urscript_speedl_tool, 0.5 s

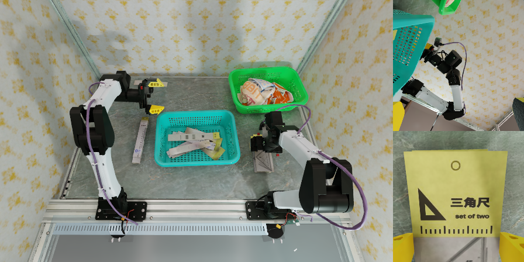R 309 814 375, 5 97 23, 100 -3 -6, 73. L -145 637 528, 99 10 2, 7 -85 53, 92. Camera 855, 0 87 50, 100 0 0

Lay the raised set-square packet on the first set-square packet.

speedl(in_tool([-0.007, 0.000, 0.023, 0.01, 0.00, 0.01]), a=5) # right
rq_move(70) # right
speedl(in_tool([0.000, 0.000, 0.000, 0.00, 0.00, 0.00]), a=5) # left
rq_move(2) # left
